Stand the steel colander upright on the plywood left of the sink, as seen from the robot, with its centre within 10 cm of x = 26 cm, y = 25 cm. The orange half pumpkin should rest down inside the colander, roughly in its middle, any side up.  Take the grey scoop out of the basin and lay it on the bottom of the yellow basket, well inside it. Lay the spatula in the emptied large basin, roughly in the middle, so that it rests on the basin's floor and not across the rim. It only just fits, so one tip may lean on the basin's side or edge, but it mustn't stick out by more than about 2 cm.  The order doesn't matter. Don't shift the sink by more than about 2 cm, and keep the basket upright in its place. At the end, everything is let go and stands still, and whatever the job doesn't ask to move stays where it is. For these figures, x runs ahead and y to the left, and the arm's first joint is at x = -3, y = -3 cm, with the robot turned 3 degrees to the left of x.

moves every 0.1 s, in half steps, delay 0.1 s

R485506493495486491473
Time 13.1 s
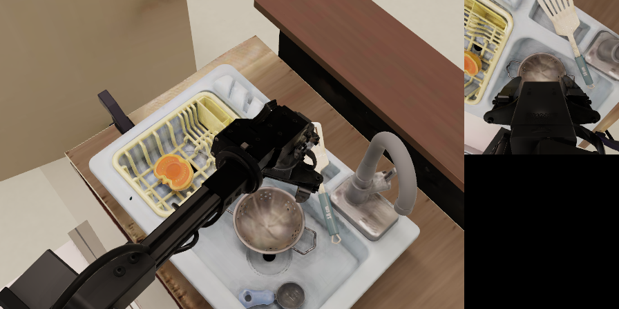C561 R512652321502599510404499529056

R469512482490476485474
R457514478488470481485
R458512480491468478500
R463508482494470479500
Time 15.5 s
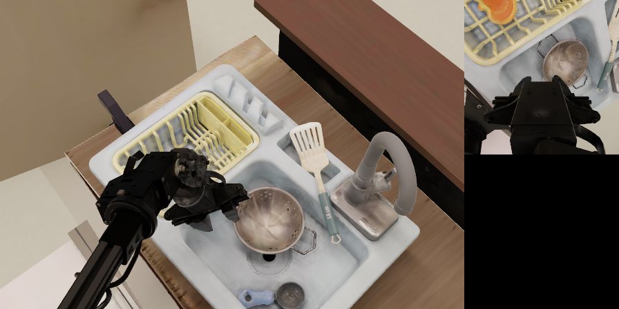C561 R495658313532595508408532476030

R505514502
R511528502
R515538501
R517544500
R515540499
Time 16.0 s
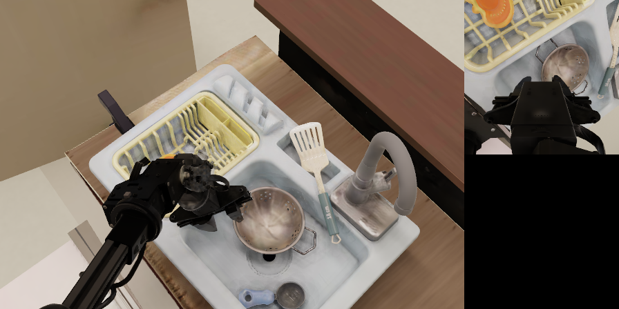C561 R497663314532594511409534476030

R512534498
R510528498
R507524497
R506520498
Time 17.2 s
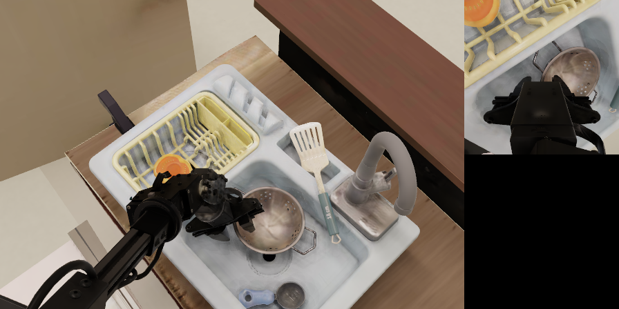C561 R500672315532594509409534476030

R502504499
hold
hold
hold
R500500500499500498469
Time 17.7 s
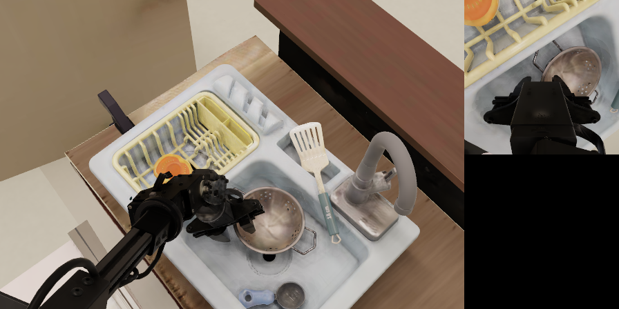C561 R500673315532594509409533476030

R500500500499500498469
R498500501500500500484
R497502499500498500493
R499500498500500500493
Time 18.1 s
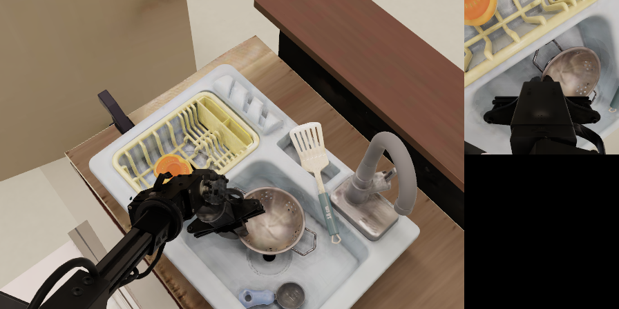C561 R501673315533594509409534476007

R500500500500500500493
R495470493
R492440486
R487422499
R482418513
R473426536506498498493
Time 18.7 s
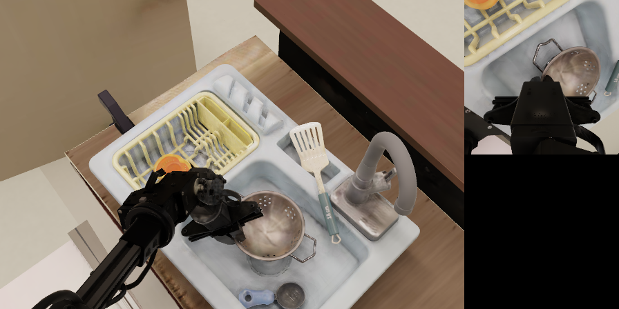C561 R499665311533594505409533477007

R466434551506496500493
R477462536506496500493
R491482516
R498492505
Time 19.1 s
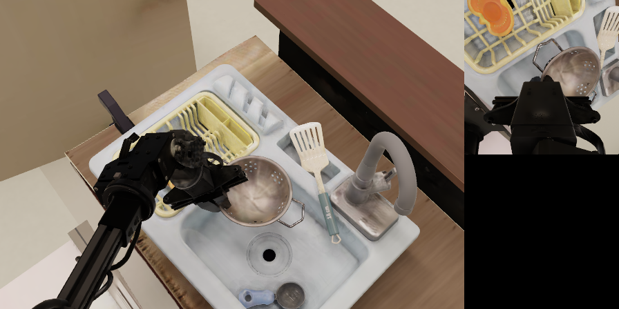C561 R495655317534594509410535475007

R500492504
R499494503
R499494503
R499494503
R500496504
R499496503
hold
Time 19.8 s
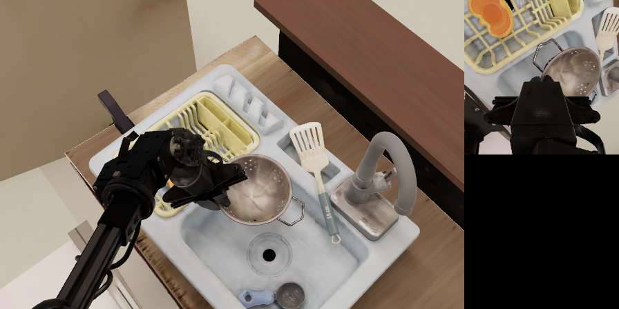C561 R495655318534594509410535475007

hold
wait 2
R486492525
R470484550
R461484562
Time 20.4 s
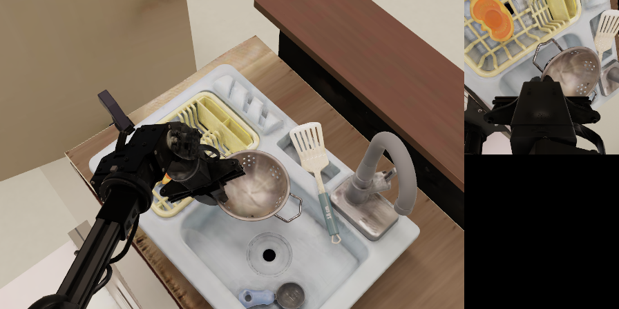C561 R493653321534594509409535477007

R462492564
R465496565
R465500565
R465504565497494499493
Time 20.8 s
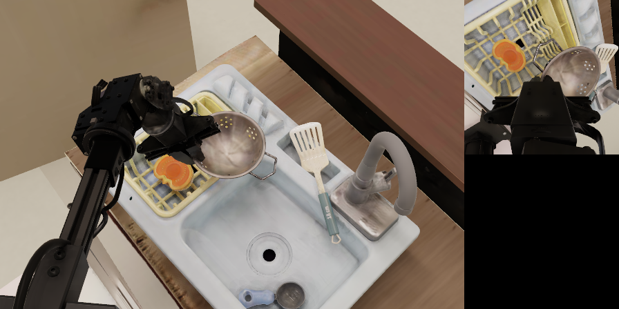C561 R486650334533594510409534477007

R465504565497488499493
R466504562497488499493
R467506560497480499493
R470508561497470499493
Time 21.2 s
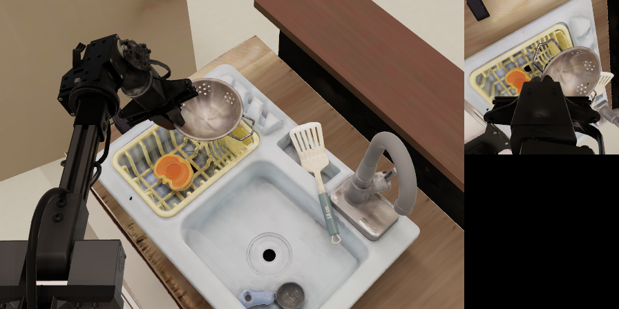C561 R478650348532594513411535470007

R470512561497466499493
R468514562497466499493
R469520559498466501493
R469528559500466500493
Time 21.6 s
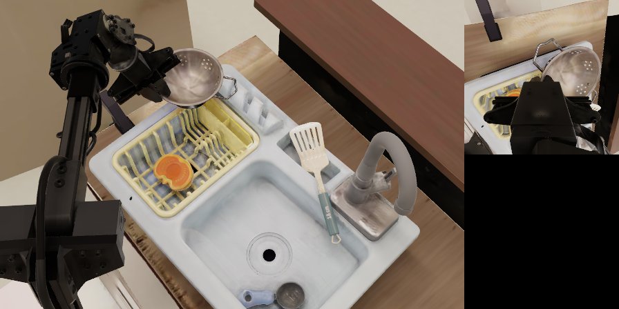C561 R473651358530594517420534451007

R474538555499466498493
R475546552500464500493
R483554539500468500493
R489558528500470500493
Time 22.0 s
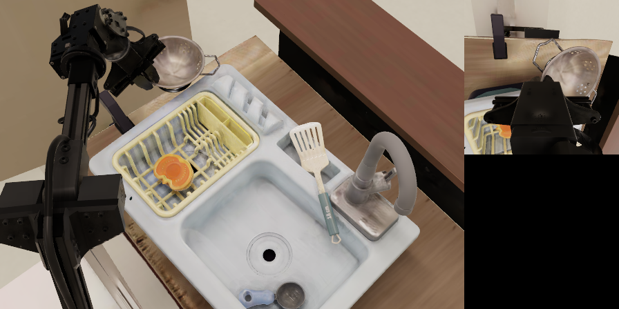C561 R467660369524594523435533432007

R496558512500474500493
R503556501497476499493
R508552493497484499493
R509548490497490499493
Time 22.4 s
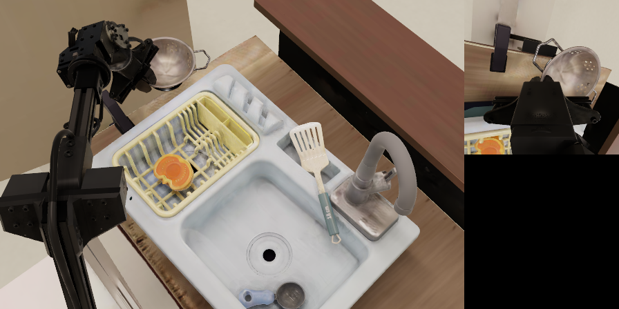C561 R465667372520594529446535423007

R506540489497492499493
R508534493497494499493
R510530492
R508526493498496501493
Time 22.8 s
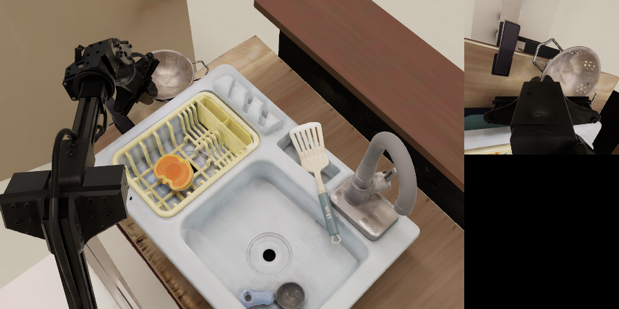C561 R465673371518594529450534421007

R508524493
R509522495499496498493
R509522495
R508522493497494499493
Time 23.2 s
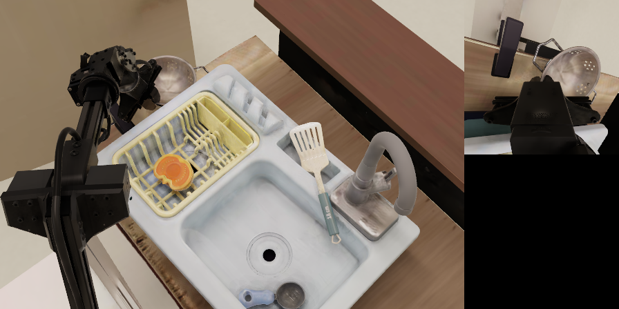C561 R466677371517594529451534420007

R509516495
R509510496
R507508495
R505508496
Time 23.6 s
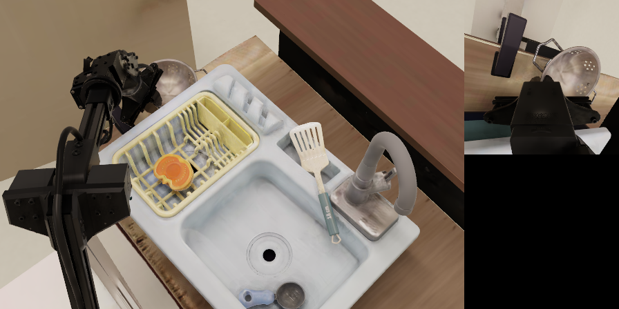C561 R466678370517594529452534419007

R505506496
R503506497
R503504497
R503504497
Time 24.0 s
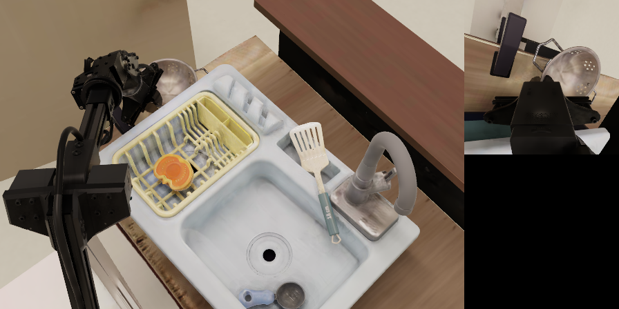C561 R466678371517594530453534419007

R503504497
R501504497
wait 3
R502500499500502500540
R502498499500502500540
R502492499499500503540
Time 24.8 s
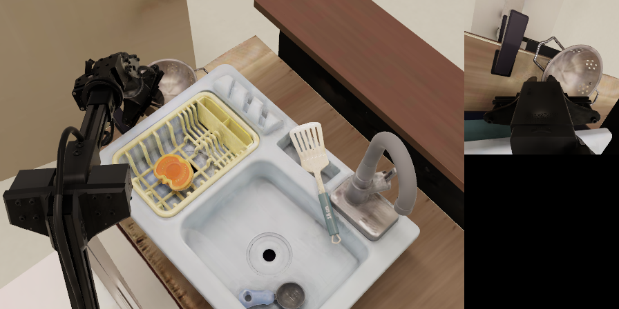C561 R467679370517594529453534418025

R497482503497500503520
R501448502485502512507
R502414499474504521500
R509402496479506523500
